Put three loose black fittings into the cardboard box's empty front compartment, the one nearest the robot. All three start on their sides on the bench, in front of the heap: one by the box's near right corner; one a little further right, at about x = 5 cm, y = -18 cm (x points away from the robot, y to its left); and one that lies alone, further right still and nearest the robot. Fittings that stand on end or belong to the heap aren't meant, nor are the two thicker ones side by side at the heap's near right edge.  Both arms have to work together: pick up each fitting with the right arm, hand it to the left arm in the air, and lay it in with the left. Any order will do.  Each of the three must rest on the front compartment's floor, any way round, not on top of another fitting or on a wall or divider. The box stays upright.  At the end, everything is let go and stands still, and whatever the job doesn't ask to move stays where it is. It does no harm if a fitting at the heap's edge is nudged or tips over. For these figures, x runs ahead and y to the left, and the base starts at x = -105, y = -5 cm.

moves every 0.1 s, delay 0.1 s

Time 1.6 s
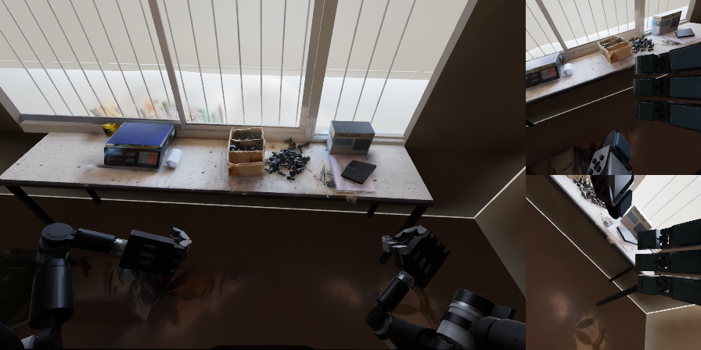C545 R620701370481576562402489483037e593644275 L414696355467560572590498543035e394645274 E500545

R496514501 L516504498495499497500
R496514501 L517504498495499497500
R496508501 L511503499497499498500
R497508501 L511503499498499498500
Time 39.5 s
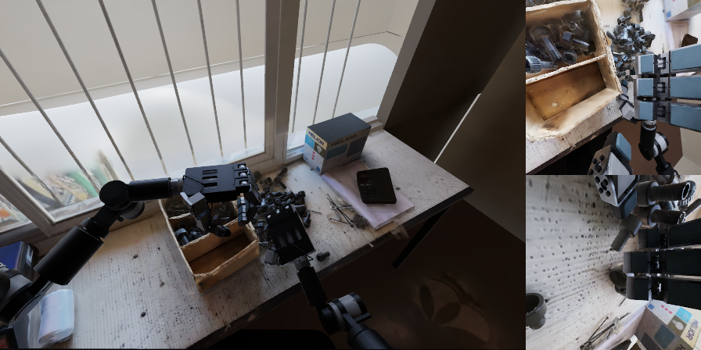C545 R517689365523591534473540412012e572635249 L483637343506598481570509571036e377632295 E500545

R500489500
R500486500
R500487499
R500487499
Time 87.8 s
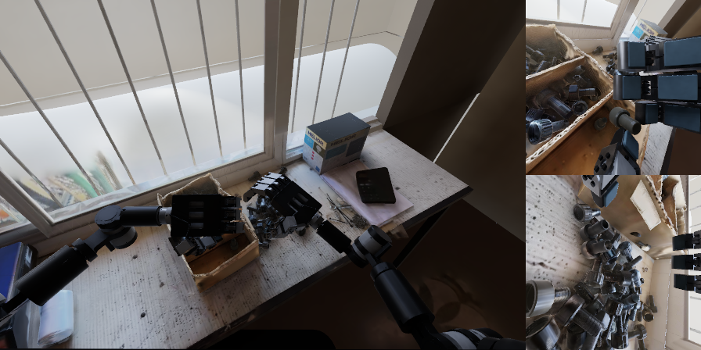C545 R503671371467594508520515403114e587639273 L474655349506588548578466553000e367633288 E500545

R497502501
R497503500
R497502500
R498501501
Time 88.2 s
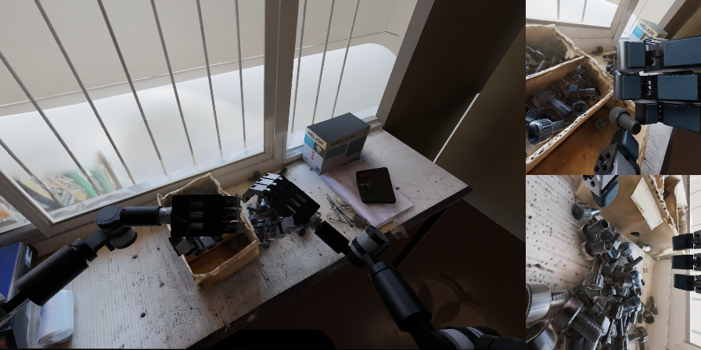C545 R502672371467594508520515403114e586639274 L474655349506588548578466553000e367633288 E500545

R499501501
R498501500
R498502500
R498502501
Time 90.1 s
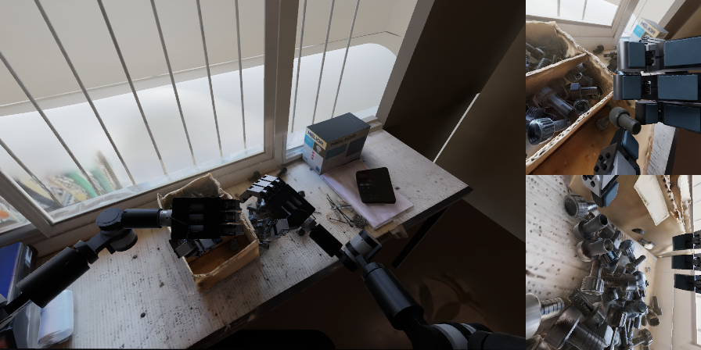C545 R499675372466594509516515403114e582637276 L473658350507587548578465552000e368633287 E500545

R496510500500502500500 L499512499
R495511501 L499514498
R494510501 L499514499499501499500
R497508501 L499514499
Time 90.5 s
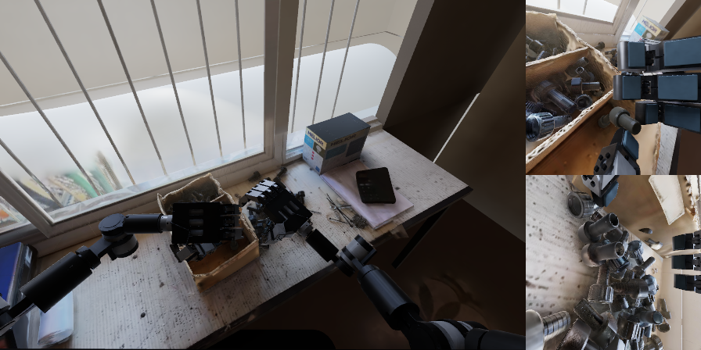C545 R497681372467594509515514402114e581636278 L473663349508587548577464552000e369635285 E500545

R500508500 L500514499
R500505500 L501508500
R504502499 L500508500
R509501498 L500512500
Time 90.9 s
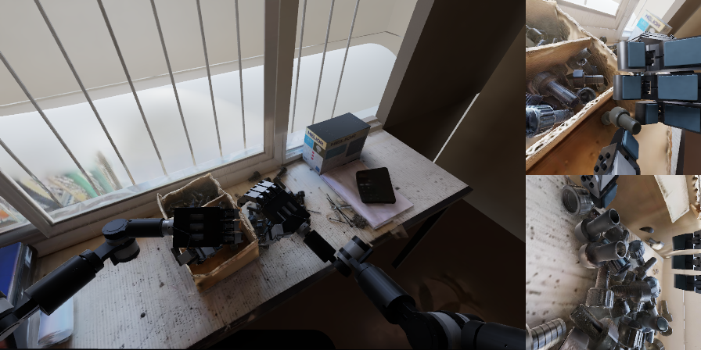C545 R496682372466594509514515402114e581635281 L472668350509587548577464552000e371635284 E500545

R512501498 L500514500
R512501498 L500514499
R506501499 L500508499
R506501499 L500507500
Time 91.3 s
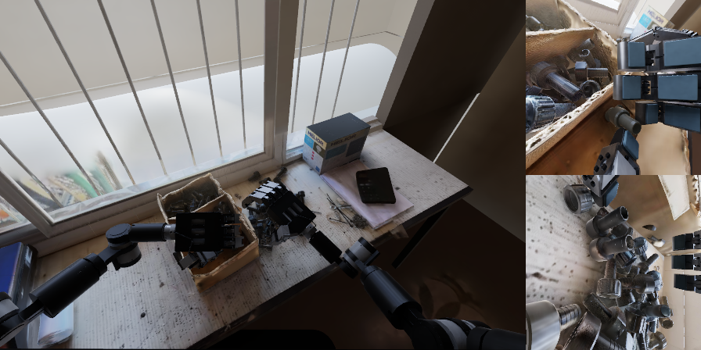C545 R500682371466594509515515402114e583637278 L472673349509587548577464552000e373636284 E500545

R510501498 L500510500
R512501498 L500510500
R512501498 L501508500
R512501498 L501504500500500499523
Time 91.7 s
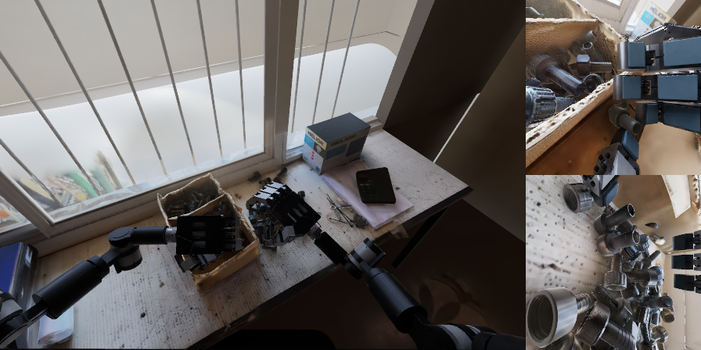C545 R504682371466594509515515402114e585638276 L472677350509587548577464552000e375637284 E500545

R512501497 L500501499500500499523
R511501498 L499501500500500500508
R511502498
R512501498 L500497500
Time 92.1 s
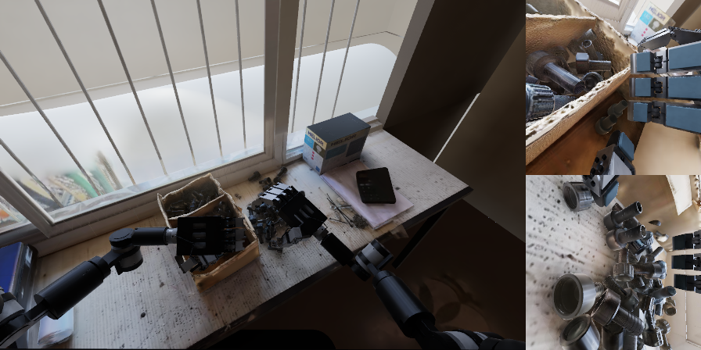C545 R509682370466594509514515402114e588639273 L473677349510587548577463551024e375637284 E500545

R512501497 L500493500
R509498498 L500489500
R507496499 L500488500
R503492500 L500488500
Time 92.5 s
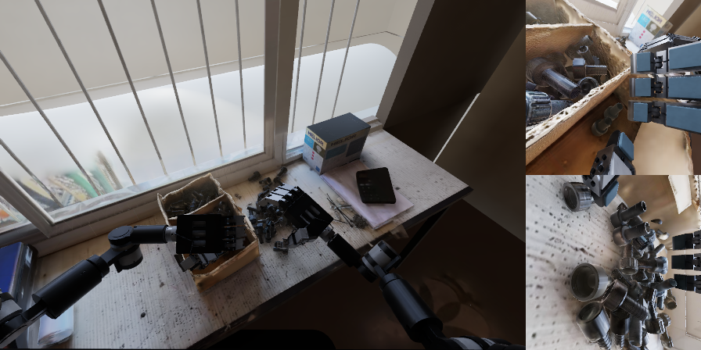C545 R514681369466594509515515402114e591641271 L473673349511587548577462551024e374636284 E500545

R500488500 L500487500
R499493500 L500493500
R500495498500502497500 L499493501
R500492496501504494500 L499488500
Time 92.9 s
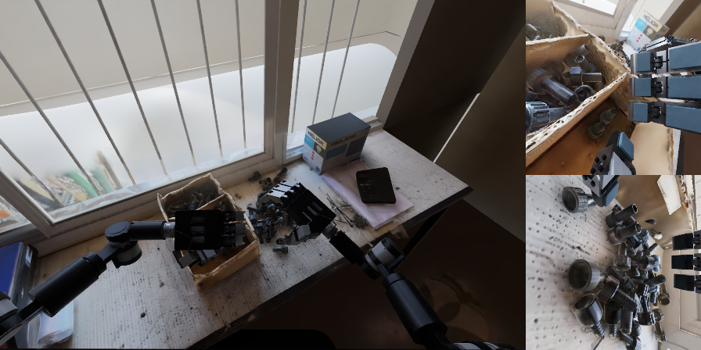C545 R515678369467594510514515402114e591641268 L473669349511587548577462551024e372636284 E500545

R500493491502507490460 L500486500
R501495488502509487460 L500487501
R502496487502510486465 L500488501
R502496488502509486461 L500488500
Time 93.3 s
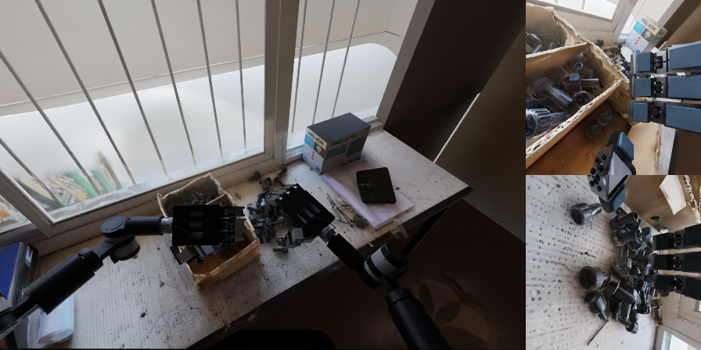C545 R515675365485598515505516401054e589642255 L473663349511587548577462551024e370635285 E500545

R500499491501506491500 L500492500
R501501493501506492500 L499496501
R501501492501506491500 L500496500
R500501493501504493500 L500497500
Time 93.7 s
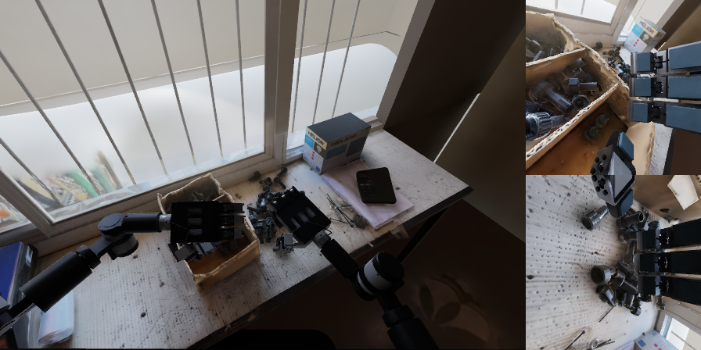C545 R516674361502598517498518402036e586640246 L473660349511587548577462551024e369634285 E500545

R501502494501504495500
R501504493501504495500
R500504493501504495500
R500503495500503496500
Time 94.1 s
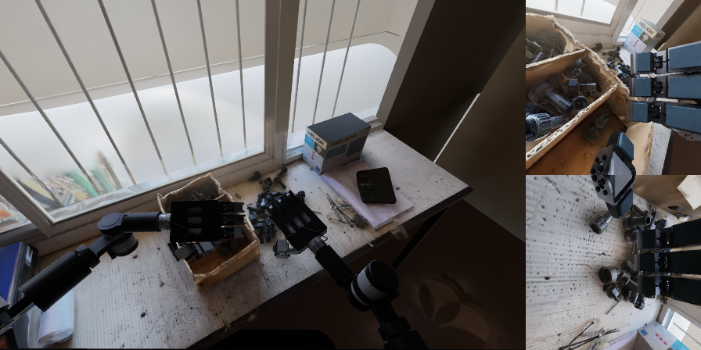C545 R516675359512598519493520402036e583639241 L473659349511587548577462551024e369634285 E500545

R500503495500502497500
R501503496501502496500e506503498
R500503496500503498500e508503500
R501503497501502497500
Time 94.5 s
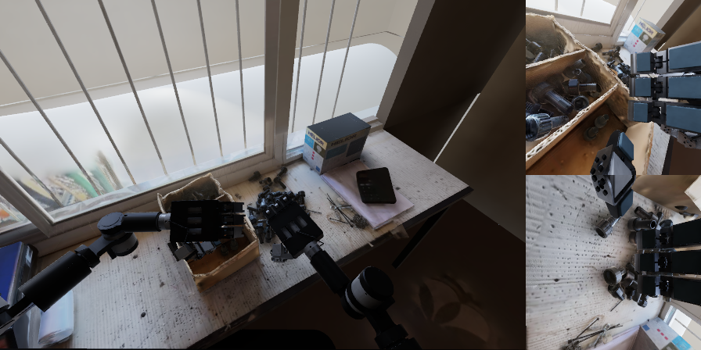C545 R515676356517597519491521403036e582638239 L473659349511587548577462551024e369634285 E500545

R500503497500502498500
R500503497500502498500
R500502498
R500502498500501499500e508504503
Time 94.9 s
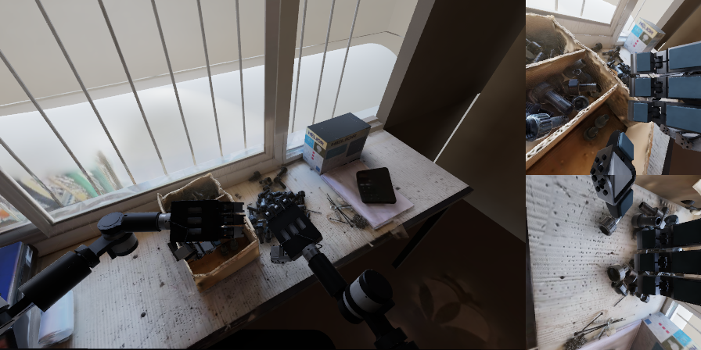C545 R516677356521596519489522403036e583638238 L473659349511587548577462551024e369634285 E500545

R501502498e509505504
R501502498500501498500
R500502498
R501502499500501498500
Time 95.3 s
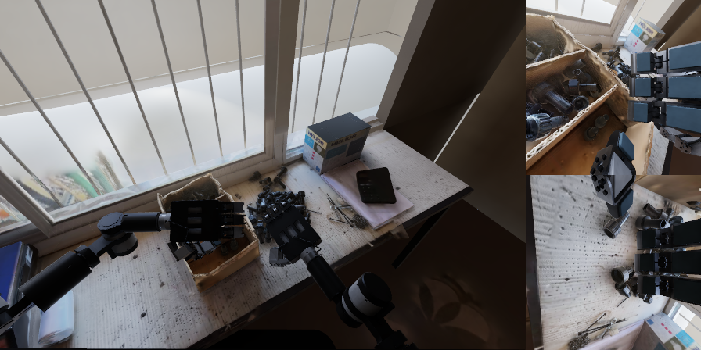C545 R516678354524595518488522403036e585639238 L473659349511587548577462551024e369634285 E500545

R501502498
R500502498500501499500
R500502498501502498500
R500502498e484491490
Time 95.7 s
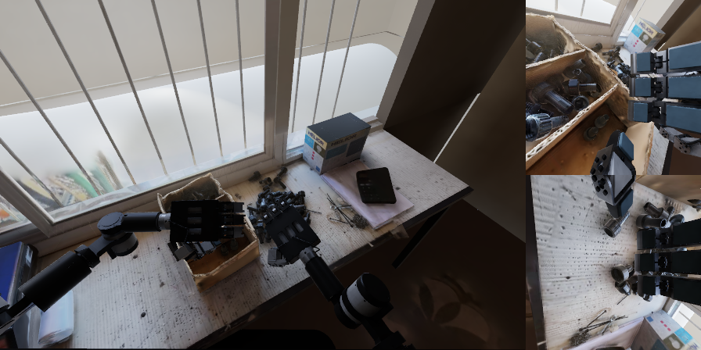C545 R517678354527594519488523403036e583638237 L473659349511587548577462551024e369634285 E500545

R498502497500501500500e487493492
R497502496e496497496
R500502498500501499500
hold
